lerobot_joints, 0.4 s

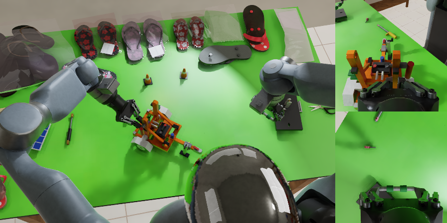R joints -120 -35 67 108 3 -10 -61, 417 -339 113, 6 -17 -98, 81 58 -5, 75. L joints -34 -58 98 -65 -57 -29 73, 442 93 110, -44 -55 -71, -78 62 0, 12. Camera -38 104 1206, 43 -8 -90, -18 -98 0
{"right_j1.pos": -120.1, "right_j2.pos": -34.7, "right_j3.pos": 66.7, "right_j4.pos": 107.9, "right_j5.pos": 3.0, "right_j6.pos": -10.2, "right_j7.pos": -61.1, "right_grip.pos": 73, "left_j1.pos": -34.2, "left_j2.pos": -58.1, "left_j3.pos": 98.2, "left_j4.pos": -64.8, "left_j5.pos": -57.1, "left_j6.pos": -29.1, "left_j7.pos": 73.5, "left_grip.pos": 12}

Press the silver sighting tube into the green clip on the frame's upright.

{"right_j1.pos": -123.1, "right_j2.pos": -41.4, "right_j3.pos": 71.4, "right_j4.pos": 103.3, "right_j5.pos": 8.7, "right_j6.pos": -8.7, "right_j7.pos": -61.7, "right_grip.pos": 34, "left_j1.pos": -34.2, "left_j2.pos": -58.2, "left_j3.pos": 98.2, "left_j4.pos": -64.8, "left_j5.pos": -57.0, "left_j6.pos": -29.1, "left_j7.pos": 73.5, "left_grip.pos": 0}
